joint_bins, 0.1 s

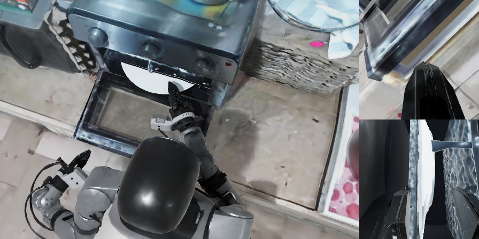R joints -25 -3 45 -12 -78 15 19, 305 97 114, 76 65 -7, 9 1 100, 43. L joints 29 14 51 34 -17 -79 -71, 72 284 -3, 93 -25 -27, -36 -71 -61, 0. Camera -3 -33 950, 27 9 -96, 32 -95 0

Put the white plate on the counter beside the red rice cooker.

121 131 124 138 132 127 126 139 128 128 128 128 128 128 128 0
